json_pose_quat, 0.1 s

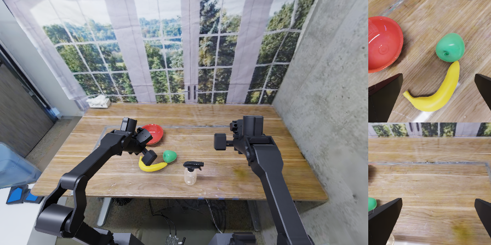R 350 -247 290, 77 1 -64, 2 -100 0, 86. L 386 131 155, 43 -37 -82, -73 -68 -7, 86. Camera -64 -42 797, 71 0 -71, 0 -100 0
{"right": {"position": [0.350, -0.247, 0.290], "rotation": [0.005, -0.905, -0.007, -0.425], "gripper": 0.086}, "left": {"position": [0.386, 0.131, 0.155], "rotation": [0.085, 0.871, -0.390, 0.285], "gripper": 0.086}}

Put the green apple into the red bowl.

{"left": {"position": [0.397, 0.093, 0.115], "rotation": [0.116, 0.828, -0.486, 0.256]}}
